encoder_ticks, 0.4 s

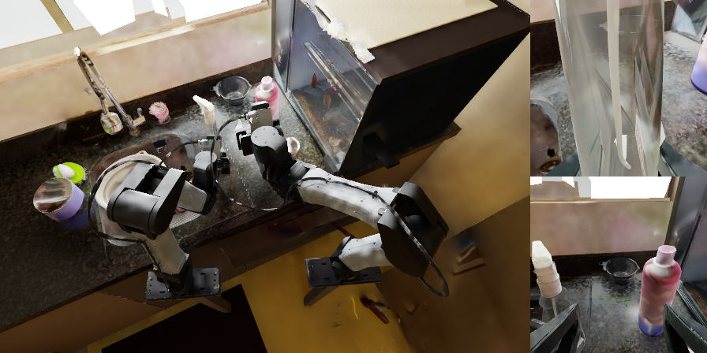R joints 45 76 46 20 32 5, 355 -1 269, 97 21 -15, 22 -98 2, 67. L joints -20 101 26 56 -15 -4, 403 127 83, 95 -8 -31, -9 -100 -2, 34. Camera -143 -5 833, 50 -2 -87, -8 -100 -2
2561,2917,2576,2270,2412,2102,67,1822,3192,2339,2685,1883,2004,34

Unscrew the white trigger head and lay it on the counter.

2561,2918,2576,2273,2412,2102,66,1818,3203,2414,2667,2028,2045,0
